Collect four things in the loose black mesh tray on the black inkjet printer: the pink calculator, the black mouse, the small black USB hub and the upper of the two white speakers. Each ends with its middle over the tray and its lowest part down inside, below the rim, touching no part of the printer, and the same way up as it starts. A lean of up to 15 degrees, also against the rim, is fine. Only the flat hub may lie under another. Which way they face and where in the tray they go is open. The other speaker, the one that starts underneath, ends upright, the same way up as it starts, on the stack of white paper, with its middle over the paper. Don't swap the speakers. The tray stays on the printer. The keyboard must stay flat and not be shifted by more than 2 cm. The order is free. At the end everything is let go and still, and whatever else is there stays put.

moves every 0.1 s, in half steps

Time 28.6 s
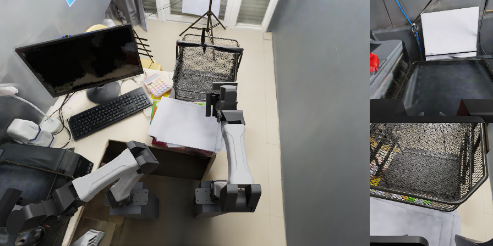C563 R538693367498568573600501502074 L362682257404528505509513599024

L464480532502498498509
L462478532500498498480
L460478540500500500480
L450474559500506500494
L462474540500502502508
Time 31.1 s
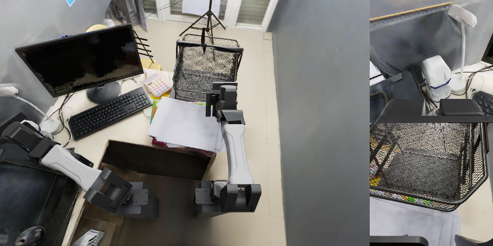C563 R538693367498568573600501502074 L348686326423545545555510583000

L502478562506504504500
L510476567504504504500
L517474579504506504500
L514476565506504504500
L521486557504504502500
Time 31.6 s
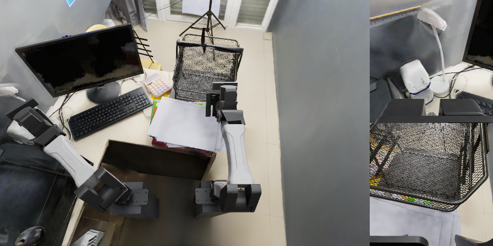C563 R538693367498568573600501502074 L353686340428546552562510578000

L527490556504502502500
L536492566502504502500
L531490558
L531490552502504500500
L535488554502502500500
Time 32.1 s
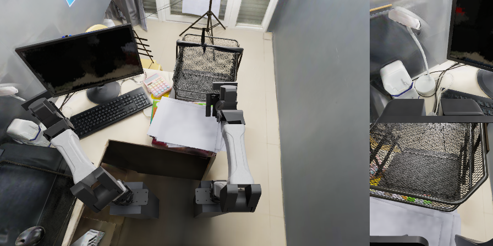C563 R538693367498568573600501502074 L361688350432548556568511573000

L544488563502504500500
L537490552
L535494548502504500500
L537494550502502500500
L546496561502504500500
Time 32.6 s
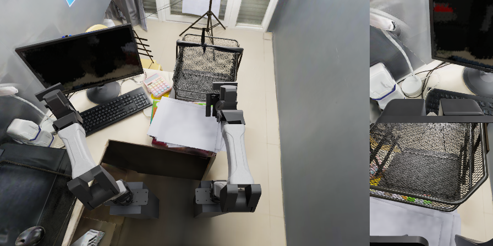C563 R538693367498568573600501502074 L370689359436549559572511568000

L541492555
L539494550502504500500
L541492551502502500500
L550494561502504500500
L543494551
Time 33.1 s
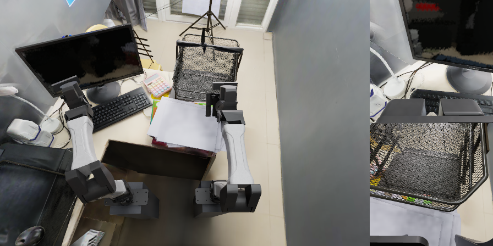C563 R538693367498568573600501502074 L382691372443551564579512560000

L543498549502502498500
L545500547502502500500
L555500557502504500500
L547498547
L547498547504502500500
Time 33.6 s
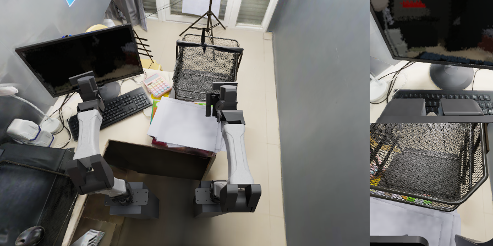C563 R538693367498568573600501502074 L394695380449554567583512554000

L549500547504500500500
L559500554504502500500
L549498547
L549502545504502500500
L551502547504500500500
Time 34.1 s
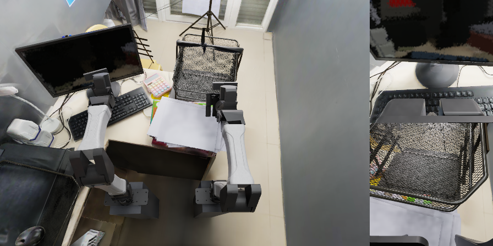C563 R538693367498568573600501502074 L404698387453556568586513549000

L561504554504502500500
L551500545
L554502543504502500500
L553502545504502500500
L563504556504502500500
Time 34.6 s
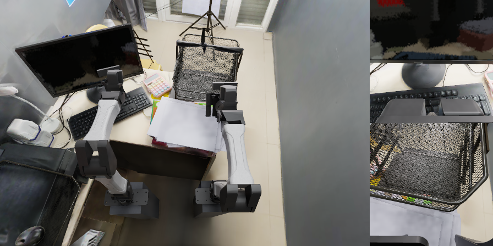C563 R538693367498568573600501502074 L416702395457557570589513544000

L553504545
L555508543504502500500
L555508543502502500500
L565508554504504500500
L553504545
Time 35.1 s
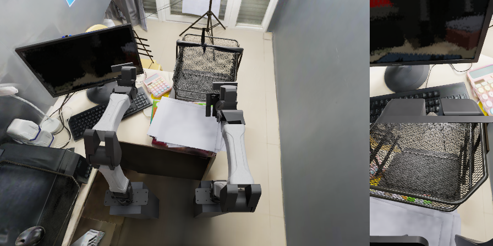C563 R538693367498568573600501502074 L426705402460558571591514539000

L558510542502504500500
L559508546502502500500
L569510556502504500500
L555510543
L550524541498502498500
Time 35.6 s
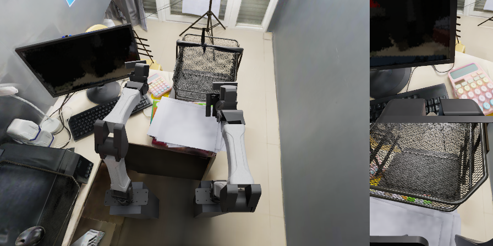C563 R538693367498568573600501502074 L440710411466559573594514532000

L543536545496500498500
L541536551498500498500
L533552550494500496500
L529564546490500493500
L524550539492500494500
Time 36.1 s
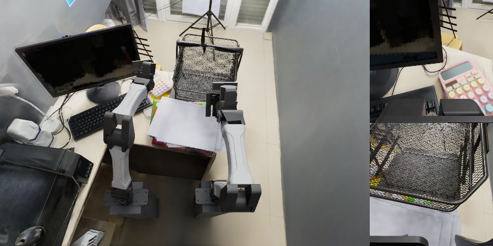C563 R538693367498568573600501502074 L444718418467563570594515531000

L518554537492500494500
L514550533492500494500
L514548539494500492500
L510536529494500494500
L505534522496498494500
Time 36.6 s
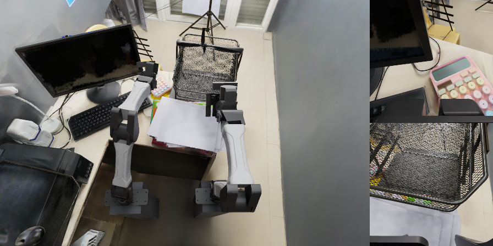C563 R538693367498568573600501502074 L447729424470568566595514528000

L503528520498498496500
L503526522
L505524522
L503522520
L503520522
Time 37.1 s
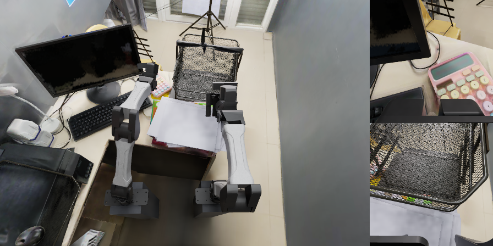C563 R538693367498568573600501502074 L446733425470570565595515528000

L503516524504498496500
L502516526506498496500
L504514526506498496500
L505508522506498496500
L505504522508498496500
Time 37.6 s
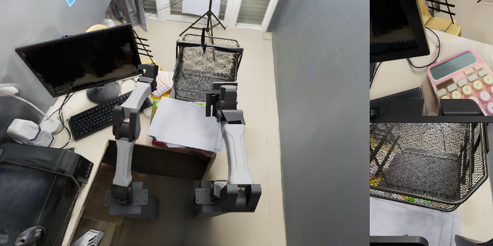C563 R538693367498568573600501502074 L446736426470571563595515528000

L505500522508498496500
L505498522508498496500
L505498522508498496500
L505498522508498496500
L505500518506498496500
L503500512
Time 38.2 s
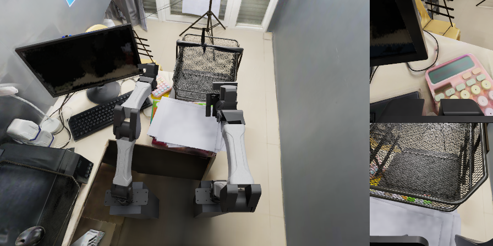C563 R538693367498568573600501502074 L447736428471570565595513529000

L502500506
hold
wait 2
L496512504
L492524508
L489536509
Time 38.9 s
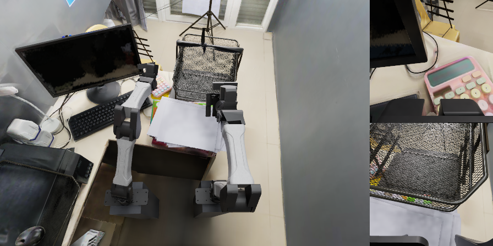C563 R538693367498568573600501502074 L446738430471569566595512530000

L489542509
L495534512500506504500
L501524512500510506500
L507514514500516508500
L507506516500520508500
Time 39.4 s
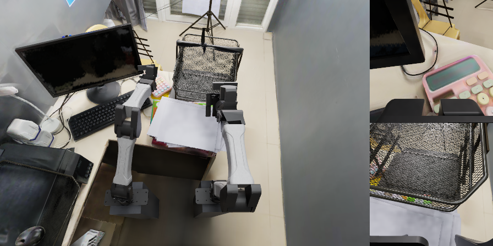C563 R538693367498568573600501502074 L445743432472569567595513527000

L507502518501524510500
L507498520501524510500
L507498520503526510500
L507500520503526510500
L507502518503526510500
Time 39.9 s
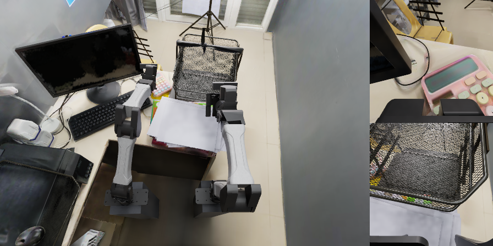C563 R538693367498568573600501502074 L446742436478566571598516515000

L507504518501526510500
L505508516501526510500
L505510514501524510500
L507508514501524510500
L509506515501526510500
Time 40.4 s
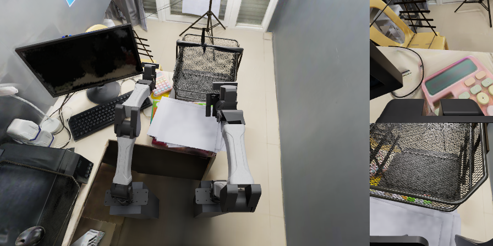C563 R538693367498568573600501502074 L446742439484564575598520503000

L509508515501526512500
L509508515501526512500
L509508517501526510500
L511506517503526510500
L511502519503526510500
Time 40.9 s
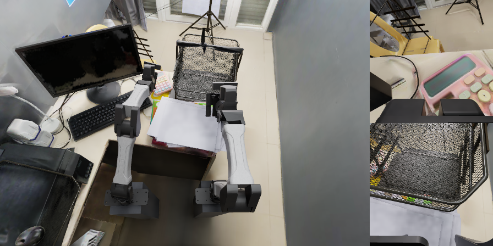C563 R538693367498568573600501502074 L446743442491562578596525491000

L513500519505526510500
L513500519505526510500
L513500517505526510500
L513502517505526510500
L515502517505526510500
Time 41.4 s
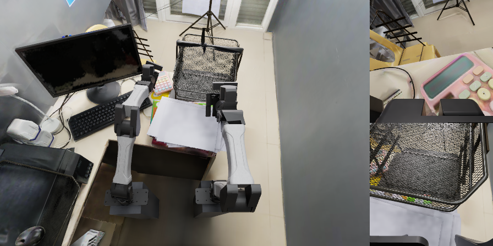C563 R538693367498568573600501502074 L447743445498560580593530480000

L515502519505526510500
L515502519505526510500
L517502517505526510500
L517502515505526510500
L517502515505526510500
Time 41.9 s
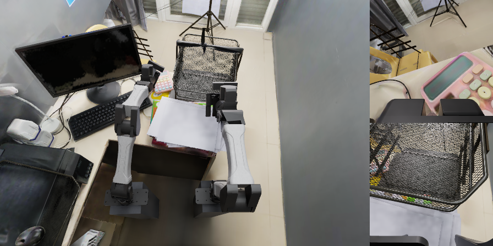C563 R538693367498568573600501502074 L449743449507557582588535469000

L517502515506526508500
L517502515506526508500
L517504513506526508500
L519504513505526510500
L519504513505526510500
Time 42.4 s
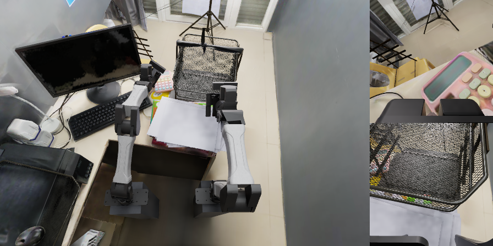C563 R538693367498568573600501502074 L451743452515554583582539459000

L519504513505524510500
L519504511506524508500
L514506505502518506500
L512506501502512504500
L508506498500508504500
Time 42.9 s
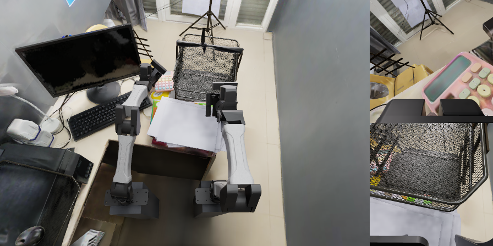C563 R538693367498568573600501502074 L452742454522552582577543453000

L508508498500506504500
L508508496498506504500
L508508496
L506508496
L506508496
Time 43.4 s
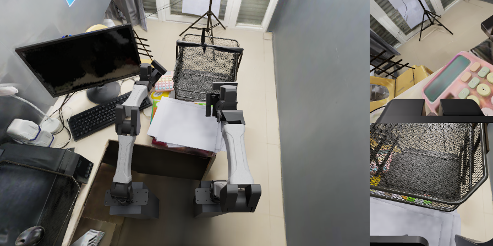C563 R538693367498568573600501502074 L452742454522552582576544452000

L504506496
L504508496
L502506496
L500506496
L498504496
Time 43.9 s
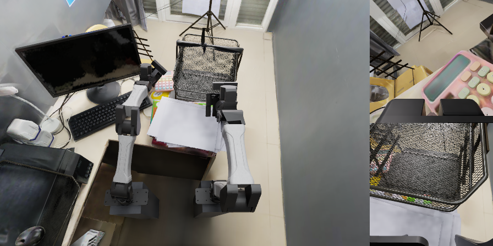C563 R538693367498568573600501502074 L453743454523553582575544451000

L498504496
L498502498
L500502498
hold
hold
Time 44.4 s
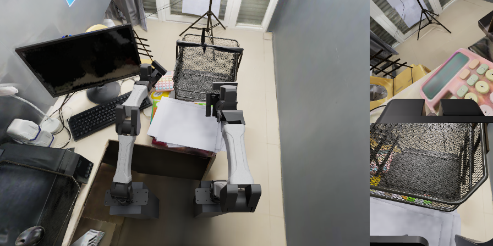C563 R538693367498568573600501502074 L453744453523554581575543450000

hold
L502482508506498500500
L503468514512496501500
L515448523516498501514
L526428530522498499506
L541408513526508500512
L551402489526518498500
L541410454518526499521
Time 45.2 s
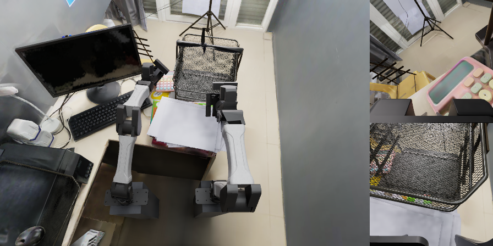C563 R538693367498568573600501502074 L456739453525549583573547450015

L534398436516534497510
L528392442518534497508
L526388441520536497511
L522390439522538497511
L516404441518534497507
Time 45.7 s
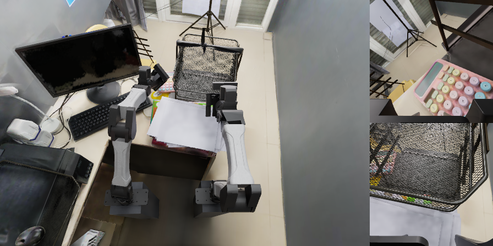C563 R538693367498568573600501502074 L462731438543549576562545436037

L510406438518534497510
L508408434518536499510
L508416434516534499508
L517432445512536503507
L525454453506536506508
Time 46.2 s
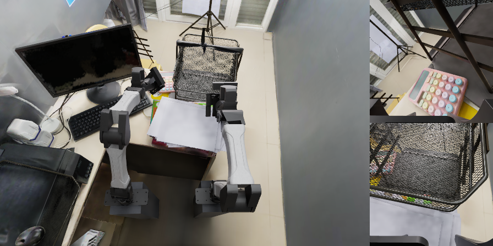C563 R538693367498568573600501502074 L464722428558545568549547427053

L529494482497528510506
L527520512491518511500
L521514525495510510500
L520536527493506510500
L521554515489504511500
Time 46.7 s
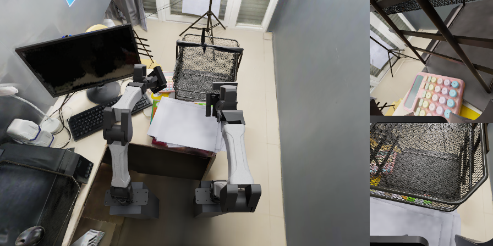C563 R538693367498568573600501502074 L468726431562550560540546421056

L515544513491502510500
L510538507496500508500
L504528500500498506500
L502518504504498504500
L502520504504498504500
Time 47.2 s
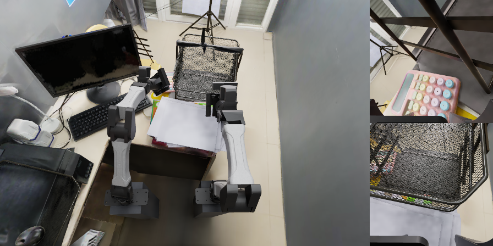C563 R538693367498568573600501502074 L470732432561554557538544418056

L504526502
L504532500
L504530500
L502526502
L500522504506498502500
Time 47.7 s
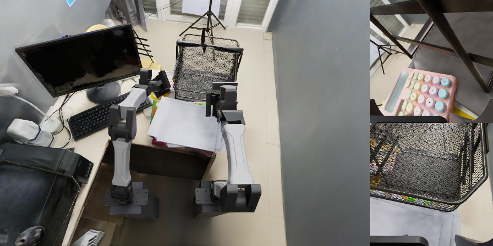C563 R538693367498568573600501502074 L471737431561555557537543418056

L500520504506498502500
L498516504506498502500
L500510504
L500506504
L500504504
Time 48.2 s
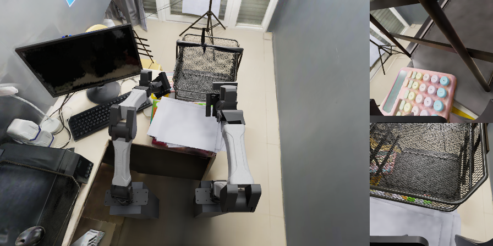C563 R538693367498568573600501502074 L471739432561555557537544418056

L498504502
L498504502
hold
hold
L502496502
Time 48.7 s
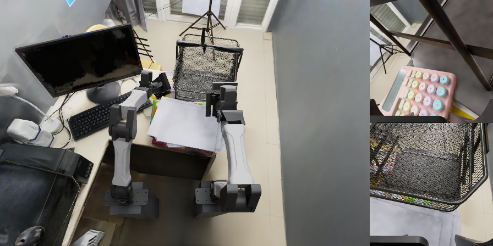C563 R538693367498568573600501502074 L470740432560555558537545419056

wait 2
L498496500
L500496500
L504496500498500494500
L510498501497502490500
L516498499495504484507
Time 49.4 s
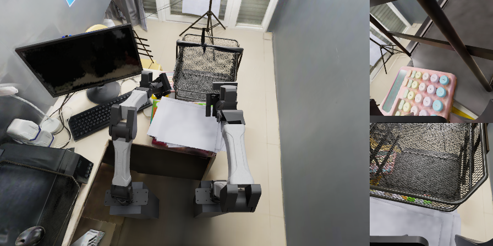C563 R538693367498568573600501502074 L471740432561554559538545419057

L522500499493506480507
L526502502491506477507
L526506502489506477500
L526502506489506477500
L526500508489506477500
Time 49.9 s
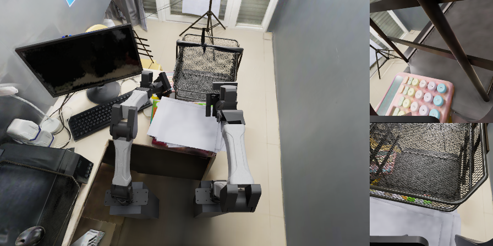C563 R538693367498568573600501502074 L475740432567550555540539417063

L520500505491504483500
L514498501493504488500
L503498510495498490500
L497498524496494492500
L494496534496490492500
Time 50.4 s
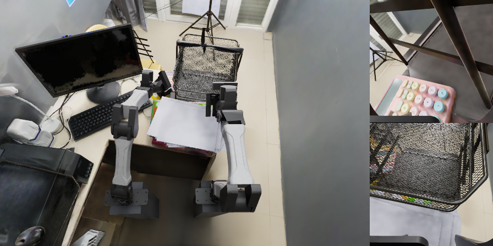C563 R538693367498568573600501502074 L476741433569548554542535416063

L488496539498486492500
L480498541498484494500
L475496543500480494500
L471496548500478496500
L467498548500478496500
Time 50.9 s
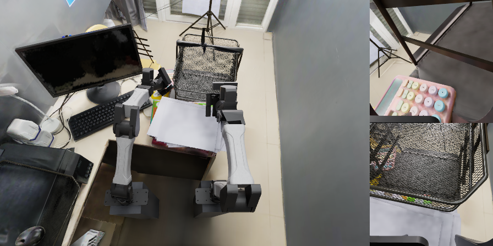C563 R538693367498568573600501502074 L476741439567546559548534419063

L470498538500482496500
L470498532500484496500
L472498530500484496500
L474496534500484496500
L476494531502486498500
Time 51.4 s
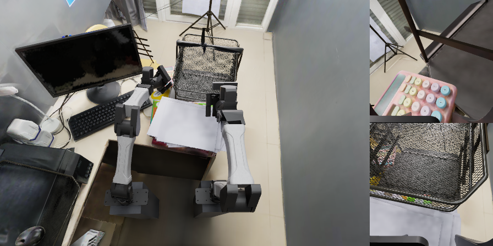C563 R538693367498568573600501502074 L474741443562545564554534423063

L476496529502488498500
L476496527500488498500
L476496531500486496500
L474498527500486496500
L477500519498488498500
